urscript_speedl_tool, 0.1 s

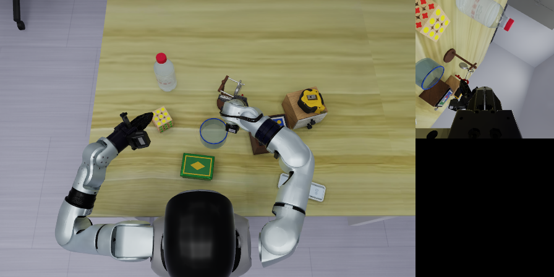R 108 867 433, 17 83 54, 96 -1 -29, 5. L -140 784 355, 62 25 74, -25 -84 49, 0. Camera 975, 1 94 35, 100 -2 0

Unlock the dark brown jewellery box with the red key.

speedl(in_tool([-0.005, 0.027, -0.015, 0.08, -0.10, 0.21]), a=5) # right
rq_move(255) # right
speedl(in_tool([0.000, 0.000, 0.000, 0.00, 0.00, 0.00]), a=5) # left
rq_move(255) # left
